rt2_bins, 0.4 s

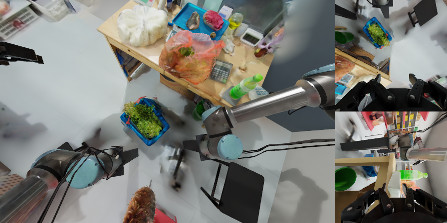R 263 -749 19, 19 96 -21, 4 21 98, 57. L 370 378 346, 48 0 -88, 2 100 1, 88. Camera 70 1 650, 26 -10 -96, -15 -99 6

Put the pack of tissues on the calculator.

0 128 128 128 128 128 128 255 128 128 128 128 128 128 0
